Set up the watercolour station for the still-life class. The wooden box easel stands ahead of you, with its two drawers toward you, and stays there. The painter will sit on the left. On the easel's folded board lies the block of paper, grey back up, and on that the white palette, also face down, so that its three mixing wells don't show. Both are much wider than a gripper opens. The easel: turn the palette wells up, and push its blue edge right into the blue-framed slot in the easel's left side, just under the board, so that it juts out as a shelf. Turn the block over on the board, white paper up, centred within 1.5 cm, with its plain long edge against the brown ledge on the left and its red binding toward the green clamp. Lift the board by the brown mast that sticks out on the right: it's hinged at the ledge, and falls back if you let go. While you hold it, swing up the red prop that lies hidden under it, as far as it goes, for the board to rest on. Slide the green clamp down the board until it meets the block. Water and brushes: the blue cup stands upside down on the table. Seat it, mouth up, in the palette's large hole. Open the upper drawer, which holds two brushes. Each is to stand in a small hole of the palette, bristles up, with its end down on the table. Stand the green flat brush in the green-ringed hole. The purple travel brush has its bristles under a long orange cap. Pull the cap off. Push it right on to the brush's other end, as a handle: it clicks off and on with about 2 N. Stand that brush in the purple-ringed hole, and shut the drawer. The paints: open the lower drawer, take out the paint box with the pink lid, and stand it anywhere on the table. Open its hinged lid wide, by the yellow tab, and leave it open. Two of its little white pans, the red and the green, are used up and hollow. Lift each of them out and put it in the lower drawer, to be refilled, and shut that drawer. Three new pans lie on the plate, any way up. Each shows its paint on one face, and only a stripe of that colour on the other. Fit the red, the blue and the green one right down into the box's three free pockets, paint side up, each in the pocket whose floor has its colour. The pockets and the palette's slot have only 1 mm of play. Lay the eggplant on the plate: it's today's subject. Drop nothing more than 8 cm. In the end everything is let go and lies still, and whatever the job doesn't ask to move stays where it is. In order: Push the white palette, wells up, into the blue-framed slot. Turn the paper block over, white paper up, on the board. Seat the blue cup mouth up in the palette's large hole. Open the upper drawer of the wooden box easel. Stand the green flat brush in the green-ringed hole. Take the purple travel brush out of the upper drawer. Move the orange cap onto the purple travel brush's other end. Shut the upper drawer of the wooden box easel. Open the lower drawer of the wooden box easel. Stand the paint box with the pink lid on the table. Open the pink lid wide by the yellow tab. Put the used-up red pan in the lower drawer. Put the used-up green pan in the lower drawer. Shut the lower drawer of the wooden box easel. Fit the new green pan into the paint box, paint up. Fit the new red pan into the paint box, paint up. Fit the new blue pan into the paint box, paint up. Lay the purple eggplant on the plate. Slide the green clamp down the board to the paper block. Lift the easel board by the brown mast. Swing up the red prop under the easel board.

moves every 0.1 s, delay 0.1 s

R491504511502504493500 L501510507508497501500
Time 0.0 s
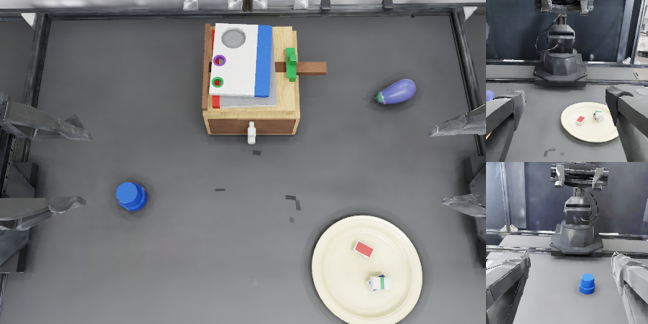C572 R541589274400492497497499600063 L456590276600498500500496400063

R481509523503509487500 L503519515516494502500
R483505521503508489500 L503517513513495502500
R483505522503508488493 L503519514514495503500
R482508525503508485493 L504523516518495505500
R478512531503509482493 L504524521522494505495
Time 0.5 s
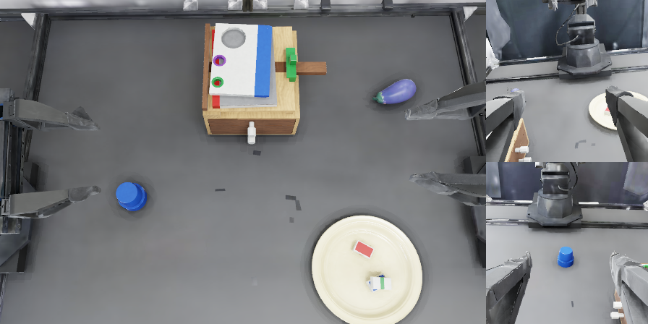C572 R535594282401510507507495600059 L457596281600499507507513401063

R478513533503509480500 L504520522523494504495
R485506522502506487500 L503512514515496502500
R485505522501505487500 L503512514515496503500
R482507525501505485500 L503513516517496504500
R485505521501504489500 L502511514514497503500
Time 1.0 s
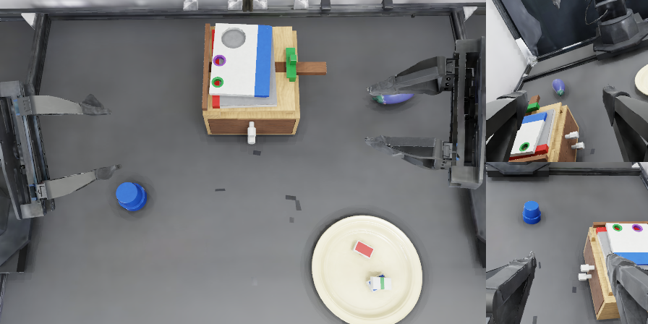C572 R528601293408536519516490598054 L458603288599502515513541410058

R484505523500504488493 L502512516514497504500
R482506526500504486493 L503514517517497505500
R484504522500504488500 L502512515514498504500
R484504523500504488500 L504509517514498503494
R481506526499503486500 L506508519517498504494
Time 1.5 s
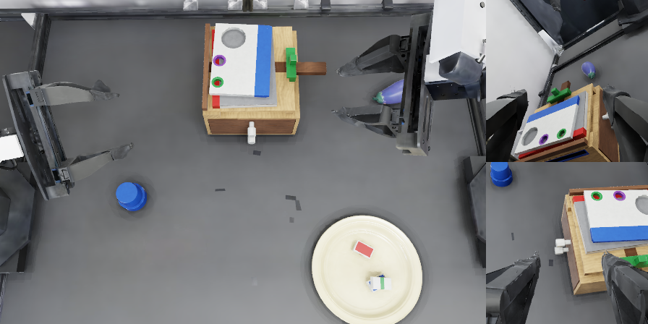C572 R521608304421557524520487597047 L459608296598503520514562423056

R484504524499503488500 L506505517514498503500
R483504526499502488492 L506506519514499504500
R481505528498501487492 L507507522516499504500
R482504526498502488500 L506507521515499504500
R482505527497502489500 L506509522515500504494
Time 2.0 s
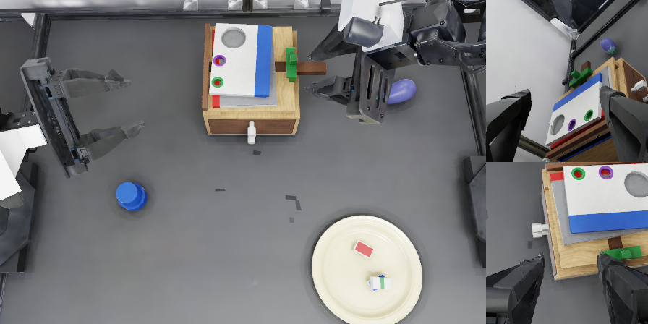C572 R514615316438575524520486597040 L461614305597507524510579439053

R480506528497500488500 L506511523515501504494
R481505529497500488500 L505512524514501504500
R480505531496500489491 L505513525514502504500
R479506531496499490491 L505515525514504504500
R478506533495498489495 L505516527514504504500
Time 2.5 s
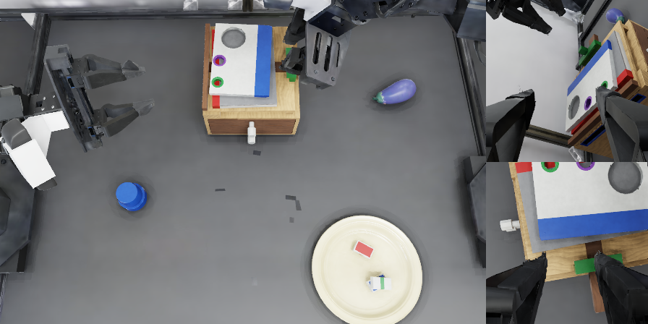C572 R508622326454587518518489598034 L463620313597510523502590456047

R485499523497499494500 L504510519510503502500
R484499522497498495495 L504510519510504500493
R481499525497497495495 L505513522512506500493
R479504531496497493500 L505516529513507500500
R484498525497498496500 L504510522509505499500
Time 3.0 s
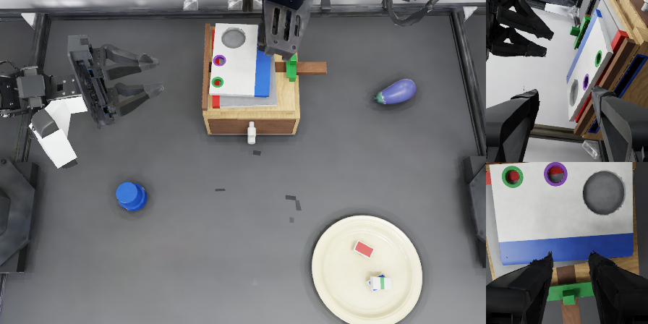C572 R500629338468594510514495599027 L464629323598511519494596472041

R485496523497497497495 L504510520509506498500
R484493522498496499495 L504511519510507497500
R485493522498496499500 L503511521511507497500
R487491520499496500500 L502508518509506496500
R491487514 L502503512506504497500
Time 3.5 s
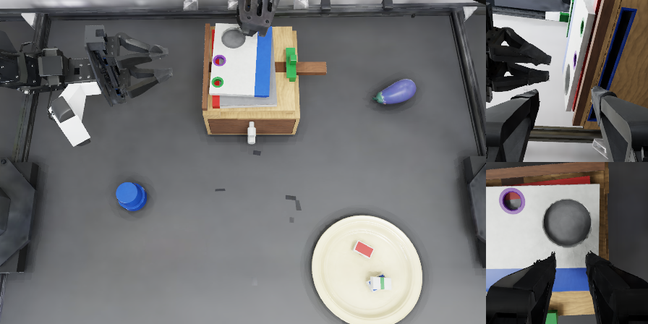C572 R495636349477597501509501600023 L466637333599508510494599486041

R494484506501498502500 L502501509506504497494
R495481502502499503500 L502501508507505497494
R496481501502499503500 L501501509507505496500
R496481501502499504500 L500500509506504496500
R496480500502499504500 L501499507506504496500
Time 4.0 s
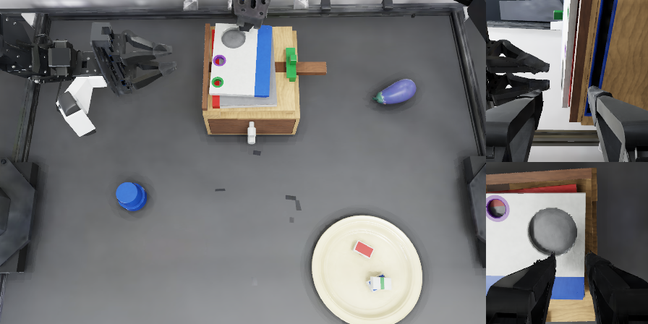C572 R494636350478598500508502600023 L466640336600504504497600494035

R497483500502499503500 L501499507506503497500
R498484500502500503500 L501499507506503497500
R499487500 L501497505504502497500
R499491499 L500495503503502498500
R499497499 L500494502502501498500
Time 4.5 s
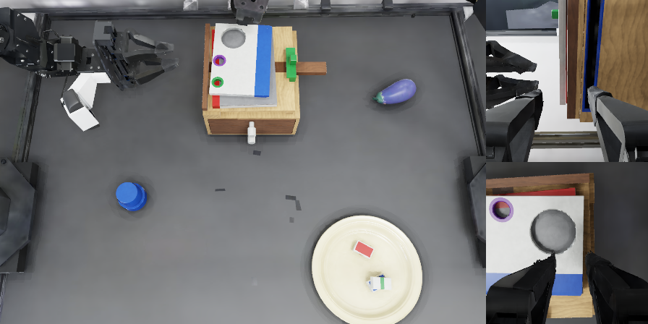C572 R493632350476597501508501600023 L466641338600501500499600499035

L500494502
L500494501
L500493501
L500494501
L500494501
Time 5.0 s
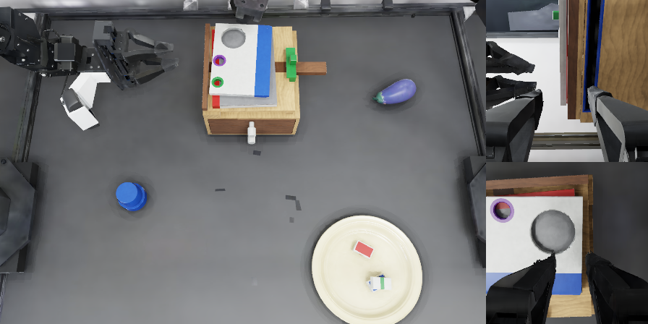C572 R493632351475597502508501600023 L466641338600500500500600499035

L500496501
L501497501
hold
hold
hold
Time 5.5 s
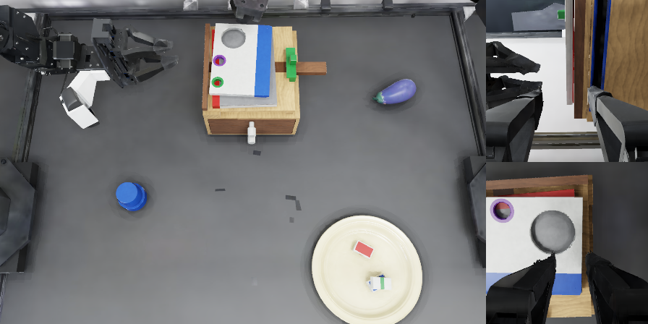C572 R493632351475597502508500600023 L466640338600500500500600500035

hold
R500511501500499503500 L508502503
R500520502500499505500 L515503505
R500517502500499505500 L514505503
R500515503 L514507499498501501495
R499514502499500500500 L512506498498501501495
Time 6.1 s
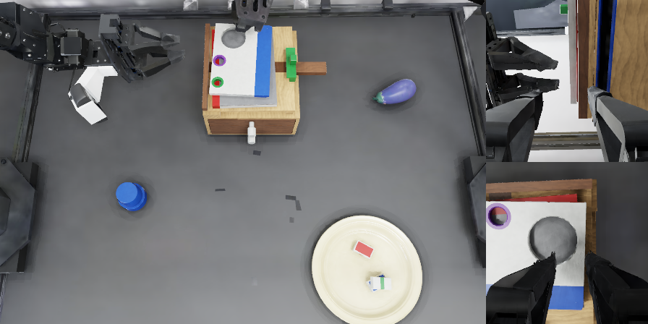C572 R492637351471596502507501600023 L470639341600499500501600502033

R497514500 L511506498
R497516500 L509506498
R496518500 L507506498
R496515501 L508505497
R496510500499500500500 L509505496497501501500
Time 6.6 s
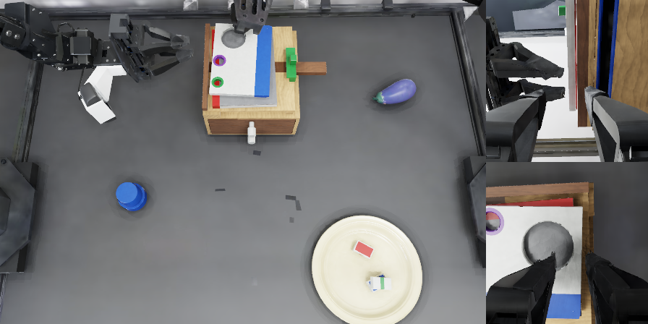C572 R492639351470595502508501600023 L473640341600499500501600502030

R495507501500500501500 L510504496497501501500
R495504502 L510505495497501501500
R496505501 L507505496
R497506501 L504505496
R497506501 L502505497
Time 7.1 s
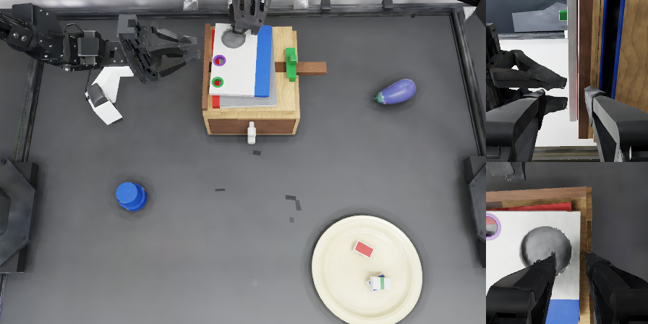C572 R491639351469595502508500600023 L476639340600498500502600501030

R498507500 L502505497
R498507500 L502505497
R498507500 L502505497
R498506500 L502504498
R499504500 L501503499
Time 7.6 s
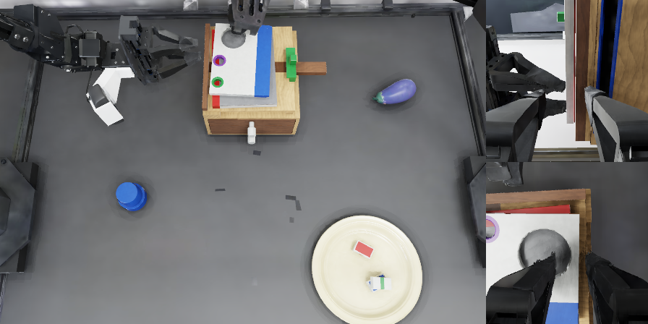C572 R490640352469595502508500600023 L476640339600499499501600500030

hold
hold
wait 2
R500500499500499500494
R499500499501499500494
R499500499500500500489
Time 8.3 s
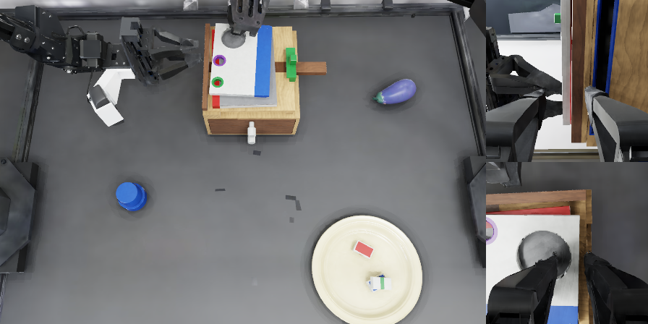C572 R490641352469595502507501600017 L476641339600499499501600499030

R499499499500500500490
R500500499500500500492
R500500499500500500495
R500500499500500500495
R500500499500500500495
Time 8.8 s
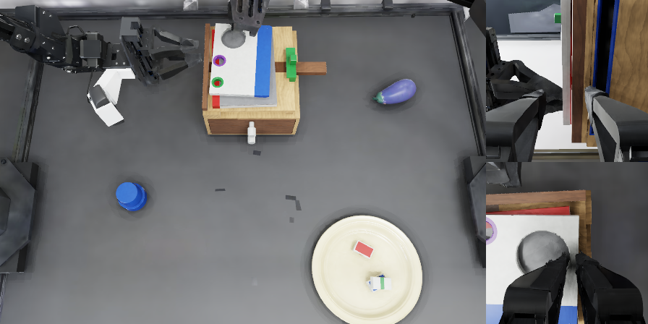C572 R490641352469595502507500600007 L476641339600499499501600499030

R500500500500500500495
R500500500500500500504
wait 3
R491502501
R484504501500498500500
R484504501
R485504500
R487504499500498499500
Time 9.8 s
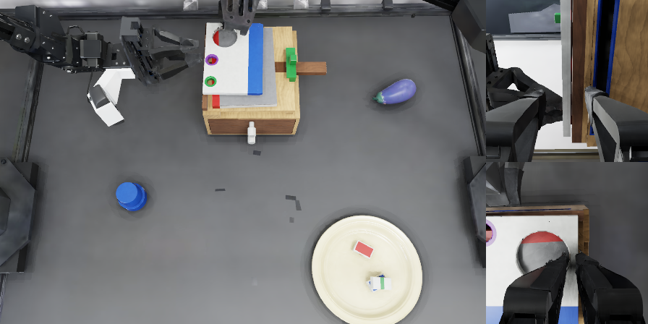C572 R485641353469595502505500600007 L476641339600499499501600499030

R488504498
R491504497
R492503497499499499500
R491501497499498500500
R491501496
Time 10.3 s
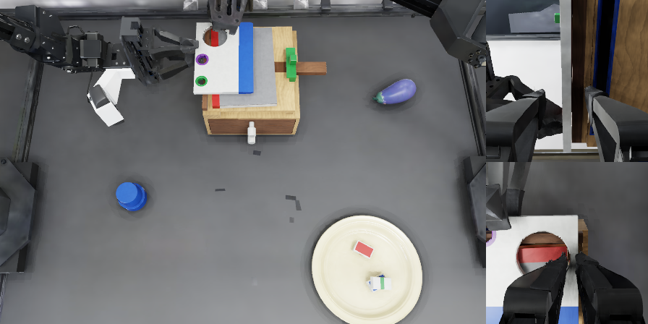C572 R482641353469595501503500600007 L476641339600499499501600499030

R491500496
R493499497
R495500498
R497500498
hold
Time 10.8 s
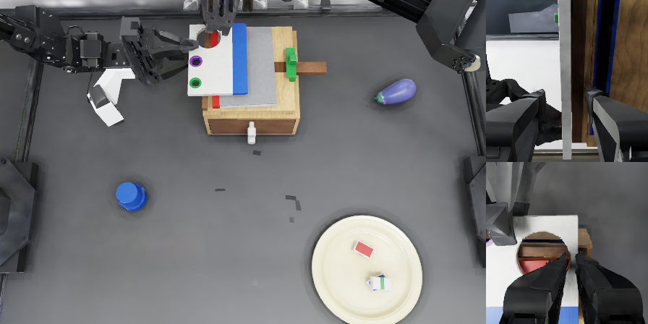C572 R479641352469595501502500600007 L476641339600499499501600499030

hold
hold
hold
hold
R500499499500499500514
R500499500500499500513
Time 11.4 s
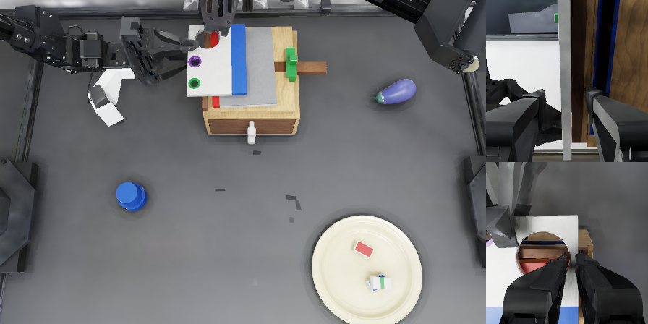C572 R479641352469595500502500600008 L476641339600499499501600499030

R500499501500500500509
R501500502
R501499502
R501499502
R501499502
R501500502
R500484503501500501500
R499470504502500501500
